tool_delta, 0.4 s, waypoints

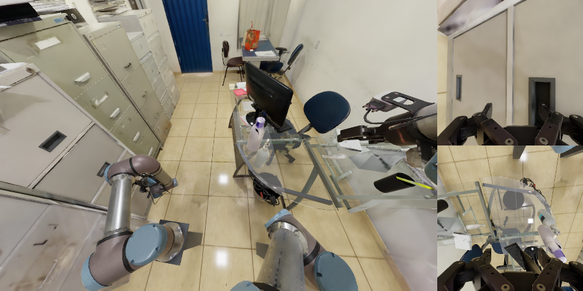R 433 339 258, 9 88 47, -99 1 16, 87. L -833 1123 388, -82 57 4, -57 -82 3, 87. Camera 771, -4 80 59, 100 5 0

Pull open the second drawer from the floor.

R500500500500500500501 L500499509500500500500
